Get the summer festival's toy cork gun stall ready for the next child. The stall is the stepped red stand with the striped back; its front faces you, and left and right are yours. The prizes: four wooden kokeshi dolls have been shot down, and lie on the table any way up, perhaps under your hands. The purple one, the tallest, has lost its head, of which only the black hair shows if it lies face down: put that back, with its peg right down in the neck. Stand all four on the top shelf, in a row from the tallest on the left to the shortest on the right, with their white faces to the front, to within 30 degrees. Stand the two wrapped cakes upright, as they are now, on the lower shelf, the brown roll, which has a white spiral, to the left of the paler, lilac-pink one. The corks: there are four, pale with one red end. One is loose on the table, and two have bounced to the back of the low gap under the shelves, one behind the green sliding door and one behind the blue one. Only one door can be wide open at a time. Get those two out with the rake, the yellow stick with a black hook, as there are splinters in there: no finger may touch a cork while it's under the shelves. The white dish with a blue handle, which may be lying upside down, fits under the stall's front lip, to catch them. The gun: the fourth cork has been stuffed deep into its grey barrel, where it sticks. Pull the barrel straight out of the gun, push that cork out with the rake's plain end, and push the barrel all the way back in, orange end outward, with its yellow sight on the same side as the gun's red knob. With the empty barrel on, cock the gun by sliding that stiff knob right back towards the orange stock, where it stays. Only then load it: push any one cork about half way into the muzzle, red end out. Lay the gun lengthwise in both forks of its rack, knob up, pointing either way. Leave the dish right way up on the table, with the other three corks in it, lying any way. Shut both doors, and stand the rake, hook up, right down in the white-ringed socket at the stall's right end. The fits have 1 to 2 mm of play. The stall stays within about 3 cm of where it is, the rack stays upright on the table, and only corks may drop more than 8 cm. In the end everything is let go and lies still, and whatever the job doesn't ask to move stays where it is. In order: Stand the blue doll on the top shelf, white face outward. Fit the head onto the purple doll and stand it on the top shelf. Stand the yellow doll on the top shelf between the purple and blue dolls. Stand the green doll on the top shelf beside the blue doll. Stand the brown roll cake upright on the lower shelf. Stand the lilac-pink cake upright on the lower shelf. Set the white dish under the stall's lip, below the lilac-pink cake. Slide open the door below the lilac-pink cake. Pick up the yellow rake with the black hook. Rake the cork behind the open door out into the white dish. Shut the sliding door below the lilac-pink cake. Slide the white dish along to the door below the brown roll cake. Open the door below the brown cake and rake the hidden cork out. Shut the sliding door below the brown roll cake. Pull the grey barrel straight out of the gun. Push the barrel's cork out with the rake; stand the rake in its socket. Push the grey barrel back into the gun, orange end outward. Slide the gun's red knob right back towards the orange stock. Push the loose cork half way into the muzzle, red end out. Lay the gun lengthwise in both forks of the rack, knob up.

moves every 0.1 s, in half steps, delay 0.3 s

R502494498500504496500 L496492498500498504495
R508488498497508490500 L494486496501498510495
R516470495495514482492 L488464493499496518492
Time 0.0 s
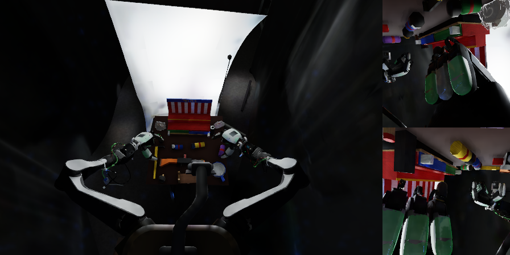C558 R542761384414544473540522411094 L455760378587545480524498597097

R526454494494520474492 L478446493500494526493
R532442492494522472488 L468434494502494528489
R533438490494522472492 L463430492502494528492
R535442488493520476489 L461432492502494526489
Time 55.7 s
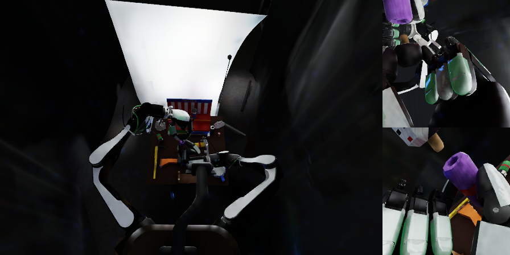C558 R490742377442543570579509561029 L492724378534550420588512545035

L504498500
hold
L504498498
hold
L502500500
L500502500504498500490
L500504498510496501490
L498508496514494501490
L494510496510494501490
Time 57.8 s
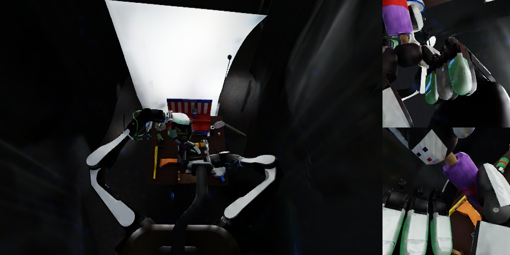C558 R490744377443544569579508560029 L493729378537555425587508549035

R498490500 L494512498
R498490500 L494512498
R498490500 L496512500
R498490500 L494512500
R498490500 L494510500
R498490500 L496510498
R498492500 L496510498
R498492500 L496510500
R498492500 L496512498
R498492500 L494508498
R498494500 L494504500
R498494500 L496494498502502506490
L498484498502502506490
L498474500
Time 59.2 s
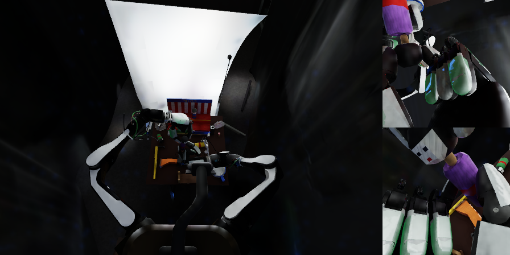C558 R490744377443544569579507560029 L493729378538554425587508549035

R502506500 L500468500
R504514500 L500472500
R504516500 L504474500
R502518498 L504482500
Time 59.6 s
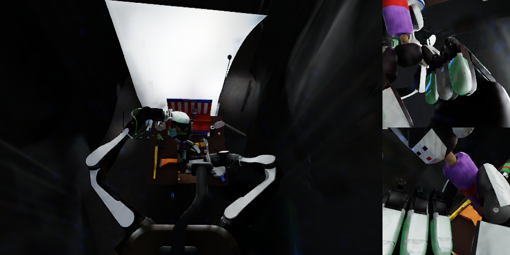C558 R490741377441541570579509561029 L492726378536556425587510549035

R502518500498500494490 L504490500
R502518500498500494490 L504492500
R502518498498500494490 L504494500
R502518498498500494490 L504496500
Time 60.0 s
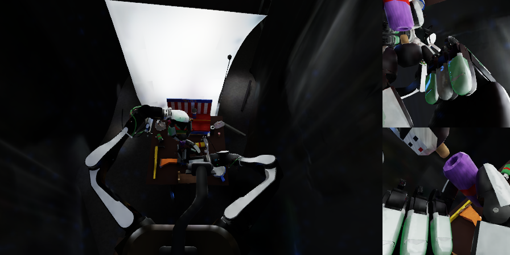C558 R490740377441541570579510561029 L491723378535557425587510549035

R502518498496500494490 L504496500
R502518498496500494490 L502496500
R502520500498502494490 L502496500
R502518500498502494490 L502496500
R502520500498500494490 L502496500
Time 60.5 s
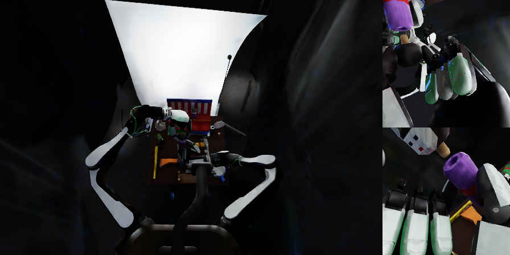C558 R490740377440541569578510561029 L491723378535557425587510549035

R502520498498500492490 L502496500
R502520498498500492490
R502520498496500494490
R502520500498500494490
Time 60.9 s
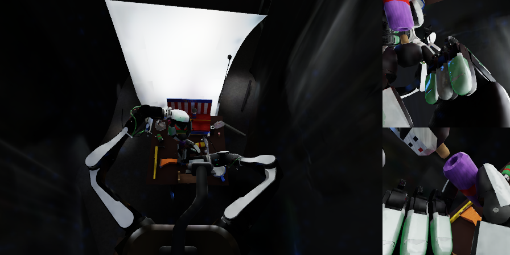C558 R490740377441540570579510561029 L491723378535557425587510549035

R502520498498500494490
R502520500498502492490
R502518500498502492490
R502518498498500494490
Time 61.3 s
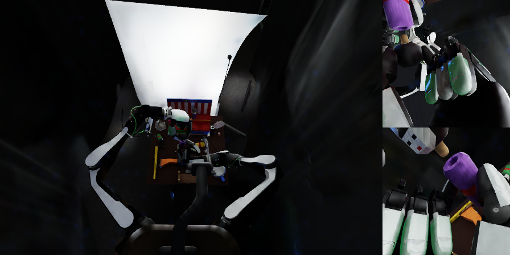C558 R490740377440540570578510561029 L492723378535557425587510549035

R502518498498500494490
R502520498498500494490
R502520498498500494490
R502520498498500494490
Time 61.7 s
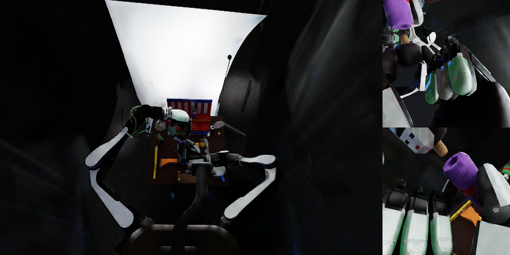C558 R490740377441540570579510561029 L492723378535557425587510549035

R502520500498500494490
R502520500498502492490
R502518500496502492490
R502518498496500494490
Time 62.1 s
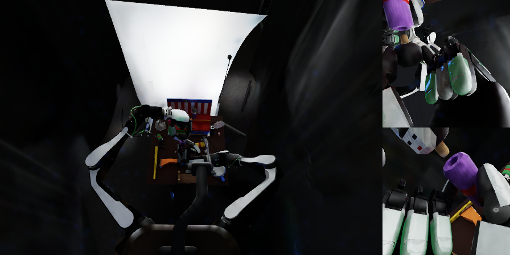C558 R490740377440540570578510561029 L492723378535557425587510549035

R502518498498500494490
R502520498498500494490
R502520498498500494490
R500520498498500494490
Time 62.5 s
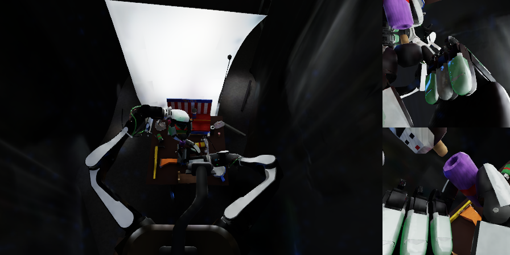C558 R490740377441541569579510561029 L492723378535557425587510549035

R502518500498502492490
R502520500498502492490
R502520500498500494490
R502518498498500494490
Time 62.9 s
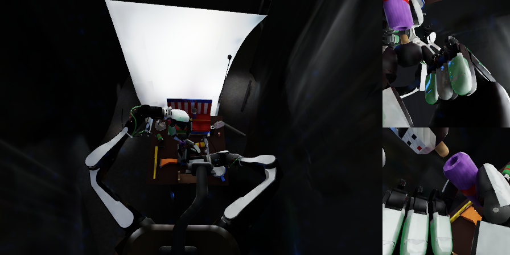C558 R490740377440540569578511561029 L492723378535557425587510549035

R502518498498500494490
R502520498498500492490
R502520498498500494490
R502520500498502494490 L500502500
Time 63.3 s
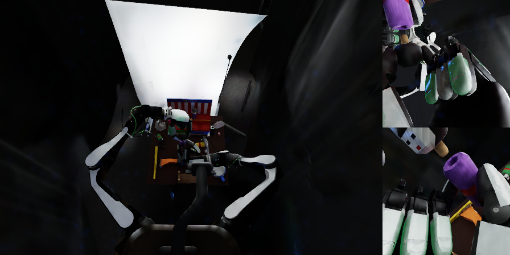C558 R490740377441540570578510561028 L492723378535557425587510549035

R502520498498500494490 L500502500
R502520498496500492490 L500506502500500502490
R502518498496500494490 L500510502502502504490
R502518500498502494490 L500512502
R502520498498500494490 L500514502
